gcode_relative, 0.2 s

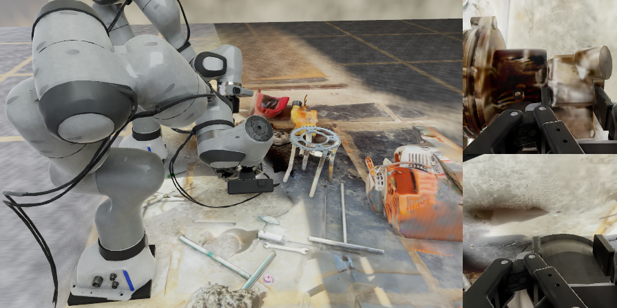R 314 -90 150, -9 58 -81, -100 -6 7, 51. L 309 75 176, -9 -48 -88, -2 88 -48, 41. Camera 204 -957 770, 10 85 -52, 99 -11 0

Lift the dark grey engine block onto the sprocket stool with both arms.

T1 G91 G1 X6.5 Y1.6 Z30.4 A0.0 B-0.1 C0.0 S51.2
T2 G91 G1 X6.5 Y1.2 Z30.3 A-0.1 B-0.2 C0.1 S0.2
